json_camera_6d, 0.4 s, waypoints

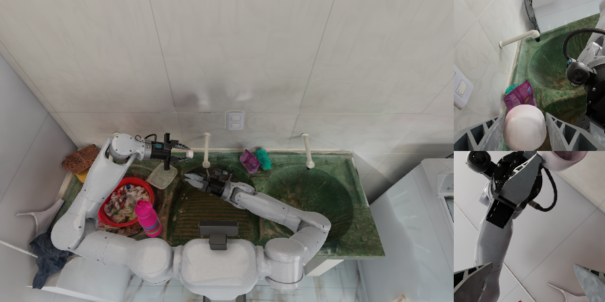R -158 107 1058, -91 -34 -24, -18 -19 96, 64. L -156 11 1053, 86 7 51, 6 97 -24, 33. Camera 1237, -1 -57 -82
{"right": {"position": [-0.158, 0.107, 1.058], "rotation": [0.369, -0.922, -0.116, -0.178, -0.193, 0.965], "gripper": 0.064}, "left": {"position": [-0.156, 0.011, 1.053], "rotation": [0.513, -0.240, -0.824, 0.062, 0.968, -0.243], "gripper": 0.033}}

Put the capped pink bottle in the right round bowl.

{"right": {"position": [-0.195, 0.157, 1.051], "rotation": [0.012, -0.846, -0.534, -0.104, -0.532, 0.840], "gripper": 0.073}, "left": {"position": [-0.130, 0.002, 1.047], "rotation": [0.718, -0.484, -0.500, 0.286, 0.860, -0.423], "gripper": 0.000}}
